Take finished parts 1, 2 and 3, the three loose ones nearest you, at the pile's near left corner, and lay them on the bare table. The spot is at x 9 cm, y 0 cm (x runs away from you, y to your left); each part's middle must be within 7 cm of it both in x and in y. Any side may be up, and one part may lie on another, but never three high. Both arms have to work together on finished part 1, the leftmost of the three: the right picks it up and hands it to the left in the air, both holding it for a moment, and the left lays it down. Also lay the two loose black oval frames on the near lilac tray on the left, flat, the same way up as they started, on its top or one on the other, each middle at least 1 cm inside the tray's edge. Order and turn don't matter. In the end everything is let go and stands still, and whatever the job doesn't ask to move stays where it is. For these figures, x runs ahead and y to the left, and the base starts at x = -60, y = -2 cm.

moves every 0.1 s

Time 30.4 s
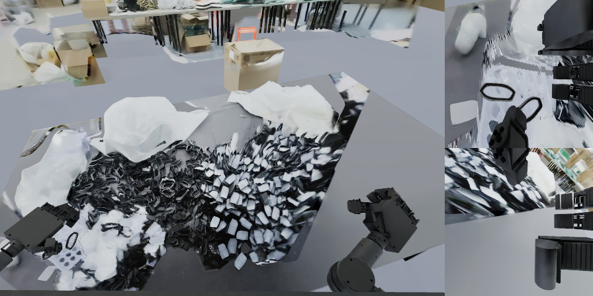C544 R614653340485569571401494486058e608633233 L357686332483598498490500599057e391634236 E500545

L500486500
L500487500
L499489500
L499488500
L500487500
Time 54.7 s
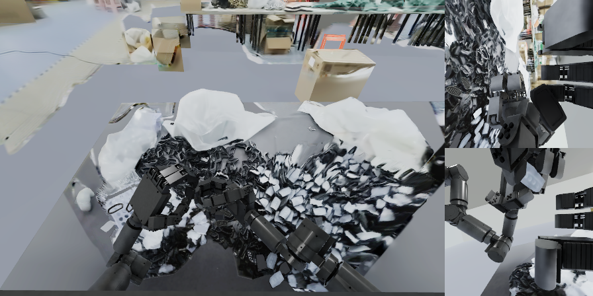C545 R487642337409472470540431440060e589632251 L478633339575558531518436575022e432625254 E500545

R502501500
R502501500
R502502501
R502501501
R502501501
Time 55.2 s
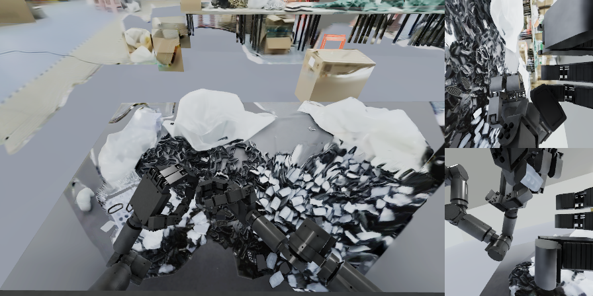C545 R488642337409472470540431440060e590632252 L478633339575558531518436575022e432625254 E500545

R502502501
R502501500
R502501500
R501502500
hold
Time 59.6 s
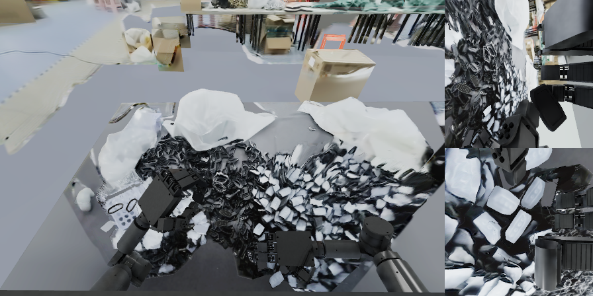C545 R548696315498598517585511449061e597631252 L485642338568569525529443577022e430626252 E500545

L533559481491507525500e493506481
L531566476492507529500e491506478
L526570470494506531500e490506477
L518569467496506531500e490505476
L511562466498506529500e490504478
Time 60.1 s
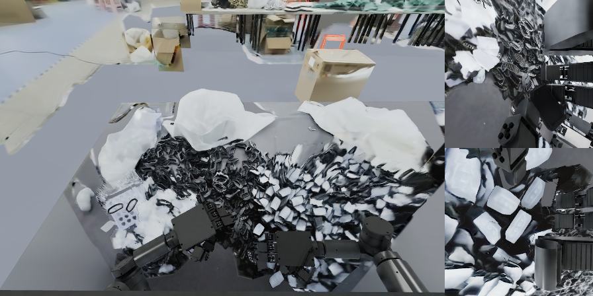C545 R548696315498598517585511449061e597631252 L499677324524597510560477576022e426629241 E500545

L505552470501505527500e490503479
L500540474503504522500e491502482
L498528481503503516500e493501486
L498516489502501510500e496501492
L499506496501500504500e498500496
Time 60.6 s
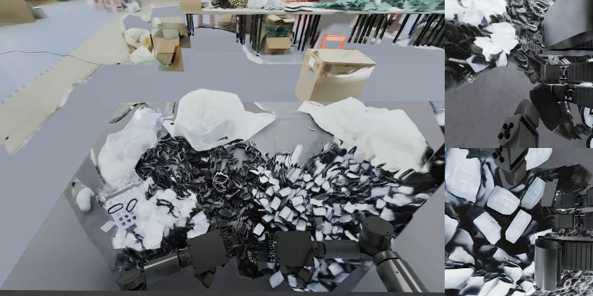C545 R548696315498598517585511449061e597631252 L499692314494599513569494573022e423630234 E500545

L500502499
hold
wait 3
L500506500
L500512500
L501514500
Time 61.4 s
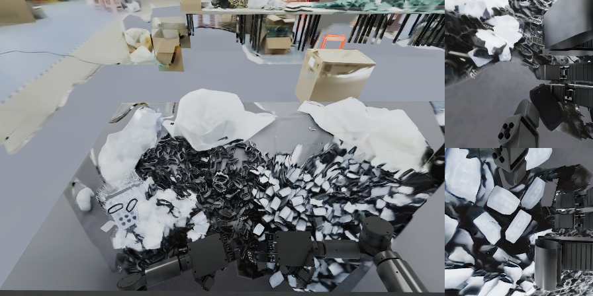C545 R548696315498598517585511449061e597631252 L498697313493599513569496573022e423630235 E500545

L501513502
L500508501
L500507501
L500512500
L500511500
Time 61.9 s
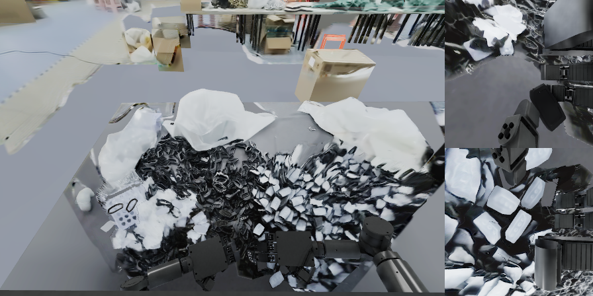C545 R548696315498598517585511449061e597631252 L498703313493599513569496573022e425629240 E500545

L501508500
L501508500
L500506501
L500504501
L500500500500501500522
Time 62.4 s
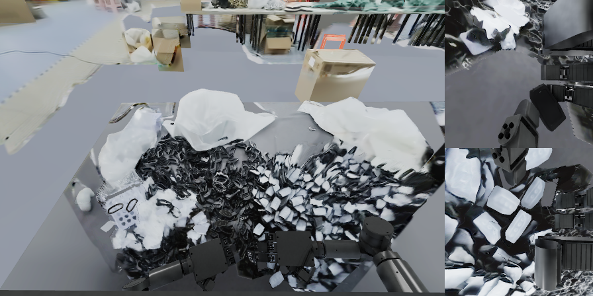C545 R548696315498598517585511449061e597631252 L499706313493599512569496573026e426629243 E500545

L500497500500501500522
L500492501501500500511
L500488500500500500505
L500492499
L499492499500500500520
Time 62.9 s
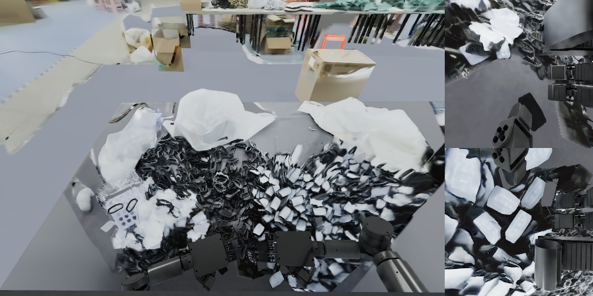C545 R548696315498598517585511449061e597631252 L499700315494599513569494572045e425629240 E500545

L500488500500500500519
L500487500501500500509
L500487499
L500487499
L499486500
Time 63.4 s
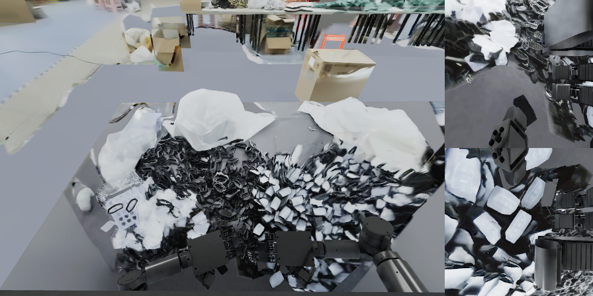C545 R548696315498598517585511449061e597631252 L499693315495599514569494572057e423630235 E500545

L499486500
L500491499
L500497499
hold
hold
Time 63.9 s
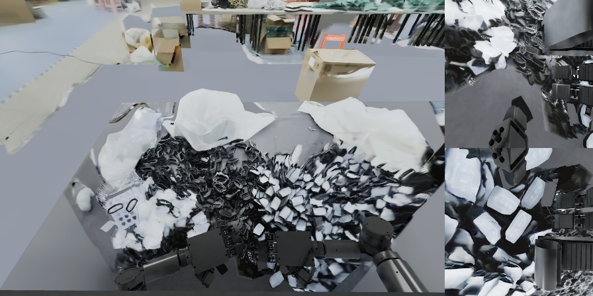C545 R548696315498598517585511449061e597631252 L499690315494599514569494572057e421630233 E500545

hold
L487498508502498501500e495502499
L452490528508494502500e480505497
L414477547515491504500e463508495
L395459552521492506500e452507494
L400444543524495508500e449504494
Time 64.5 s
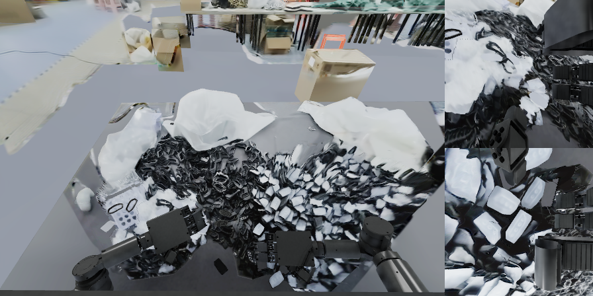C545 R542694311499598517584511447061e590629247 L457675331485592537563480575058e400631230 E500545

L423443529522498508500e455501495
L456460513514501506500e471499498
L483485504505501503500e489500499
L497498500
hold
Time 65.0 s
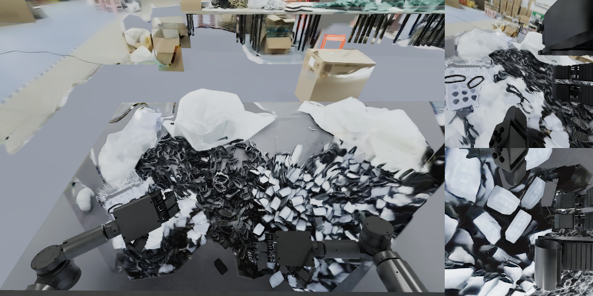C545 R548696315498598517585511449061e597631252 L446663339478583552562471573058e396633230 E500545

hold
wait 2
R496505502500499500485
R492509504500499500485
R491510505500500500505
R493508504
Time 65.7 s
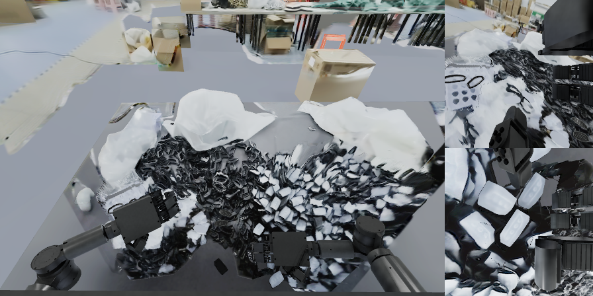C545 R540698312499598517584511447044e590629250 L441662337479583552564471571058e388631229 E500545

R497509502
R499511501
R500509500
R500506500
R500505500500499500494
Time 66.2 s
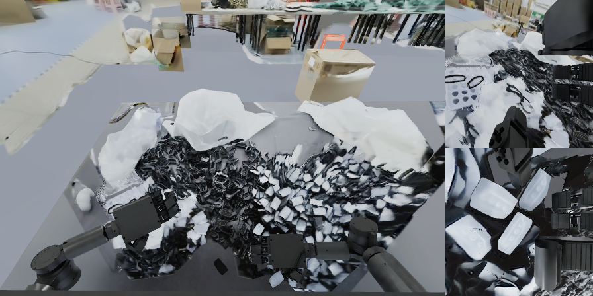C545 R539702312499598517585510448044e591628253 L441662337479583552564471571058e388631229 E500545

R500505500500499501494
R500504501500500500492
R500504500
R500504500500500500487
R500503500500500500491
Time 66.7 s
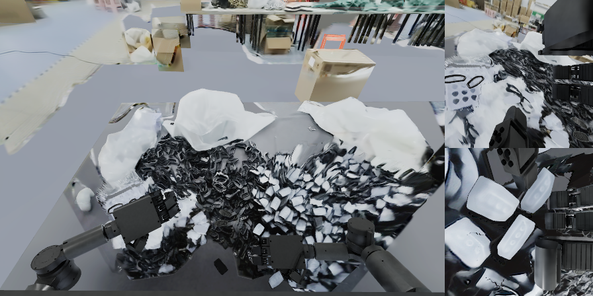C545 R539704312498598517585511448026e592627256 L441662337479583552564471571058e388631229 E500545

hold
hold
R500494500
R500488500
R500487500
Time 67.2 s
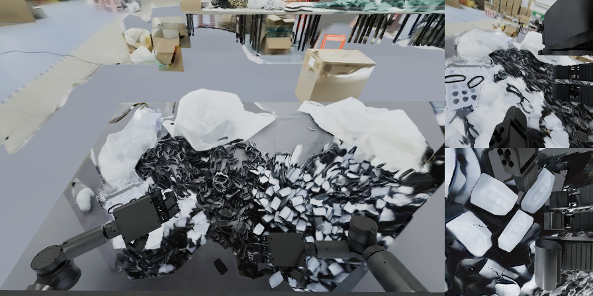C545 R539701313498598518585511448026e591628253 L441662337479583552564471571058e388631229 E500545

R500487499
R500486499
R500486500
R500487500
R500487499
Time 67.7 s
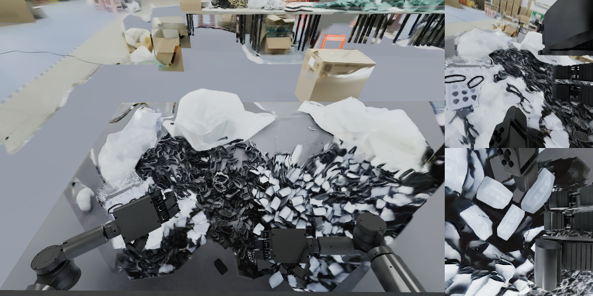C545 R545695317498598518586511450026e596631254 L446664339478583551562471573058e396633230 E500545

R500490500
R500496500
hold
hold
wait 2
R498500501e501500501
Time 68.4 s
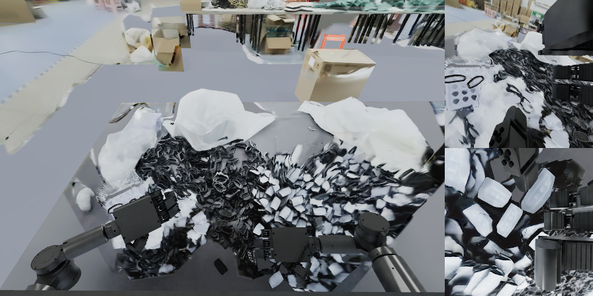C545 R544693317498598518586511450025e596631253 L446664339478583551562471573058e396633230 E500545

R494500505501500500500e503501501
R487500508502501499500e506501500
R481500509503501499500e508502499
R475500508504501499500e509502499
R469499505504501499500e511502499
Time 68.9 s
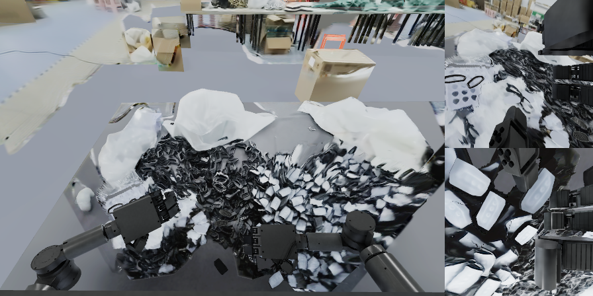C545 R529692317500597523584512448025e592630248 L441662337479583552564471571058e388631229 E500545

R463499499e511502500
R460501491501501501500e511502500
R459502483e511502499
R459503475499501501500e509502498
R461503469498500501500e508502498
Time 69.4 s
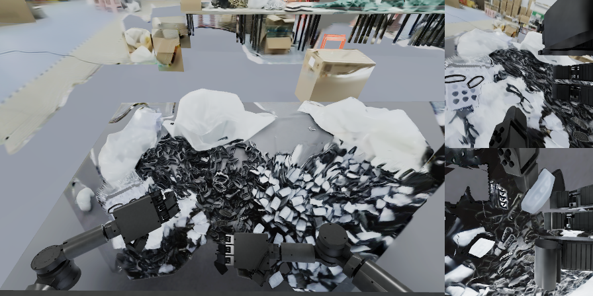C545 R508692309499597524584514447025e598631247 L441662337479583552564471571058e388631229 E500545

R467505465496500501500e507502498
R473505464496501500500e506501497
R479505467496501500500e505501497
R485504474e503501498
R492503484498500500500e502500499
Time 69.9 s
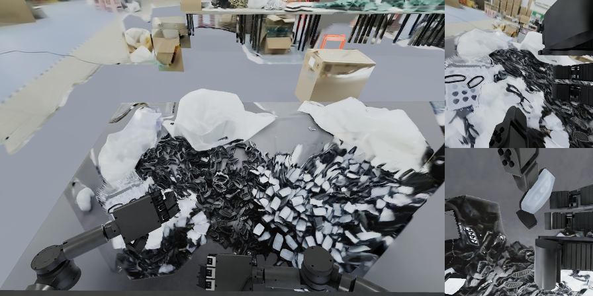C545 R496694293499598518583511445025e600632246 L441662337479583552564471571058e388631229 E500545

R498502493e501500500
hold
hold
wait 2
R500506500
R499512500
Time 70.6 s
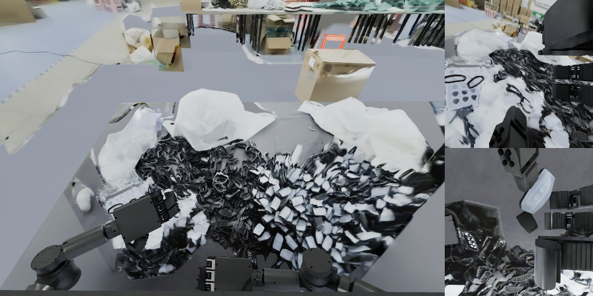C545 R496696293499598518583511445025e599632246 L441662337479583552564471571058e388631229 E500545

R498513499
R499513498
R499509499
R499507499
R500508500
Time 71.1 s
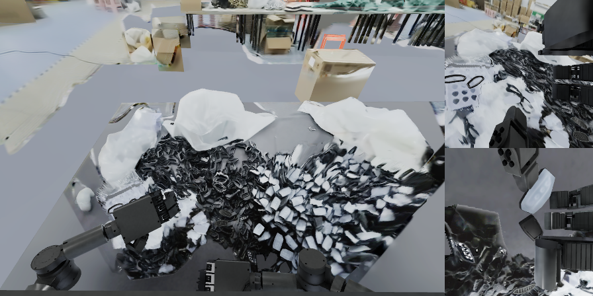C545 R501704295499598517584510447025e601634250 L446664339478583551562471573058e396633230 E500545

R500507500
R499504500
R499500500500500499520
R500497500500500499520
R500492500501500500511
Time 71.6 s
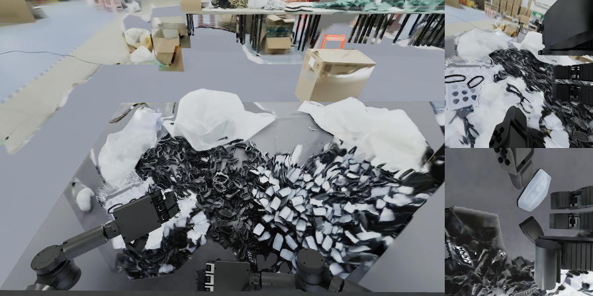C545 R501704295499599517584510447040e601634250 L446664339478583551562471573058e396633230 E500545

R500488499500500500505
R500491500
R501491501
R500488500
R500487500
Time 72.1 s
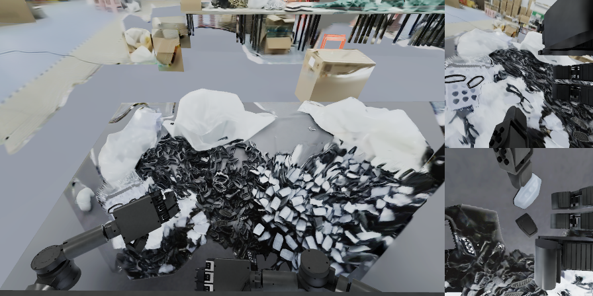C545 R501698295499599516584510447042e606633251 L446664339478583551562471573058e396633230 E500545

R501486500
R501486501
R501489501
R501495501e502500498
Re498501495
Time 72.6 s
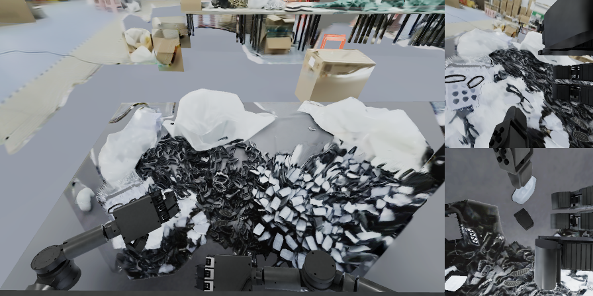C545 R501693296499599517584510447042e610633253 L446664339478583551562471573058e396633230 E500545

hold
hold
hold
R502499501500501501500e501501494
R511497503499506503500e504503481
R525496507497512505500e508503466
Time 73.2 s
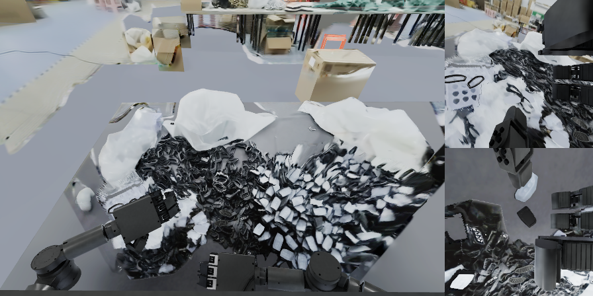C545 R505692297497599517580512441043e611633247 L446664339478583551562471573058e396633230 E500545

R541499509496516505500e510502453
R556502509497519503500e511498445
R569504505499520500500e512493441
R576505500500518497500e511488442
R573505495501515495500e509486450
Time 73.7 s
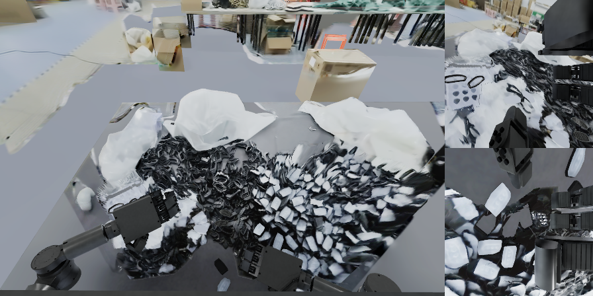C545 R540691301502599515556512418043e617629219 L448662339479583552563471572058e397631231 E500545

R560503494501512495500e507486462
R537502494500507497500e504491477
R513500497e501496491
R502500499
hold
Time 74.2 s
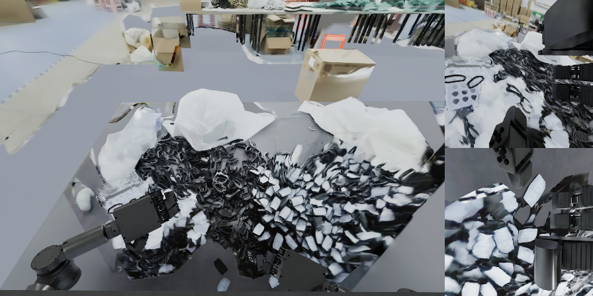C544 R551689300507599515549510414043e617623212 L446659340478583552563471572058e395628231 E500545

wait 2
R498505503
R496510505500499500500
R495511507
R495511507500499500500
R495511507
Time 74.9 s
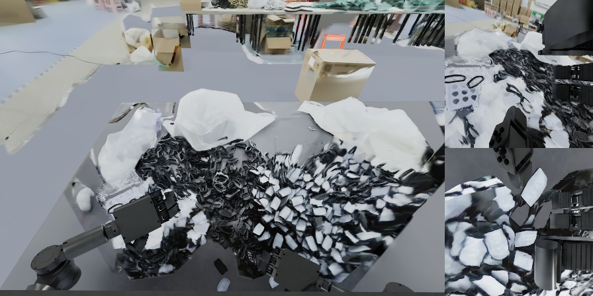C544 R549694303507599516551510414043e614625216 L446659340478583552563471572058e395628231 E500545

R497509505500499500500
R498509502
R499511500
R500509500
R500506500
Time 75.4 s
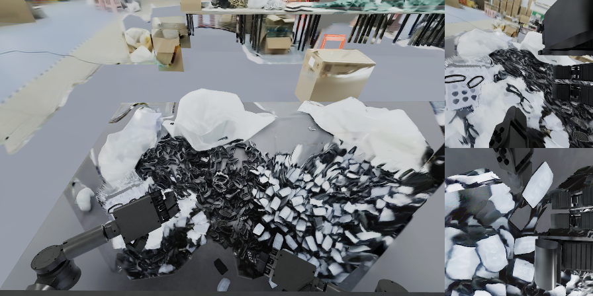C544 R548699304507599516551510415043e612626219 L446659340478583552563471572058e395628231 E500545

R500505500500500500496
R500505500
R500505500500500500493
R500504500
R500503500500500500492
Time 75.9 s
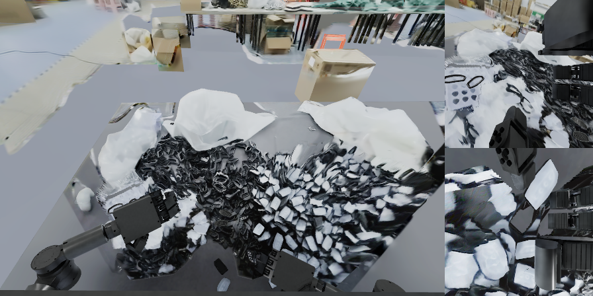C544 R548701304507598516551510415032e610626220 L446659340478583552563471572058e395628231 E500545

R500503500500500500490
R500502500
R500501500500500500505
R500495500
R500488500
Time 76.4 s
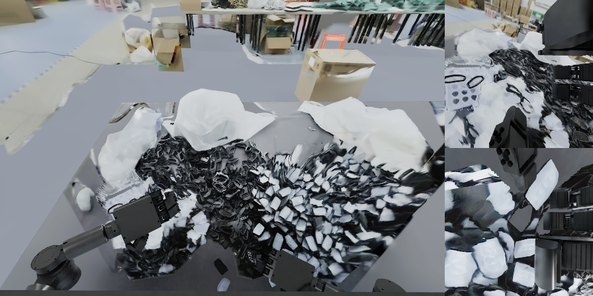C544 R548699304506599516551510415026e611626220 L446659340478583552563471572058e395628231 E500545

R501486500
R501487500
R500486500
R500486500
R501487500
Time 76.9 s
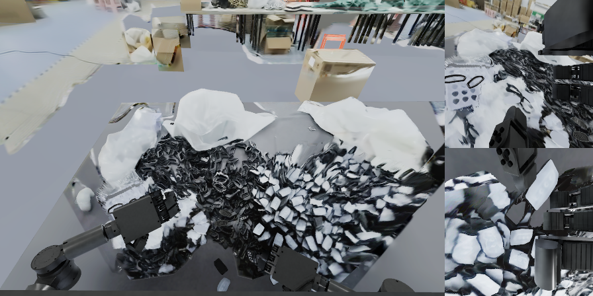C544 R548692304506599516551510415026e615625217 L446659340478583552563471572058e395628231 E500545

R501487500
R500490500
R500496500
hold
hold
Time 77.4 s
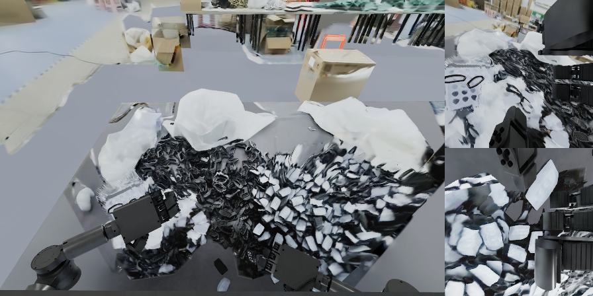C544 R548689304507598516551510415026e617625217 L446659340478583552563471572058e395628231 E500545

hold
R496500501500500501500e499501502
R482500503500499503500e496504509
R465501505499498506500e491507519
R450500508499497508500e487510529
R439498509499495509500e484510537
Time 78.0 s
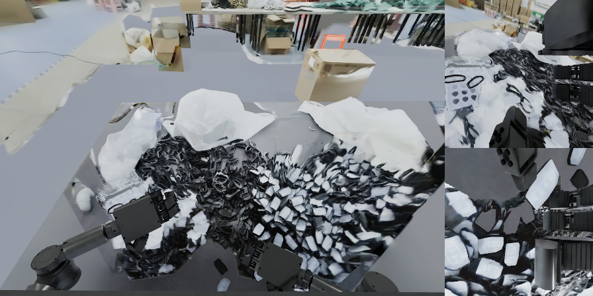C544 R531689306497599516554514417026e613627226 L446659340478583552563471572058e395628231 E500545

R433497508499494508500e481509543
R432497506499493506500e479506547
R436499503498492503500e478502550
R443501502499492500500e478498551
R452505502500492497500e478494549
